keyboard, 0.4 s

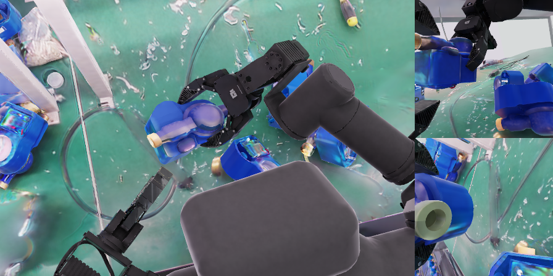R -29 991 267, -68 68 -28, 50 14 -86, 85. L -82 969 171, 55 17 82, -28 96 -2, 92. Camera 1176, 0 97 24, 100 0 0

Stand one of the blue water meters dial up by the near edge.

R> x41 L> d10 r8 w40 i2 z15
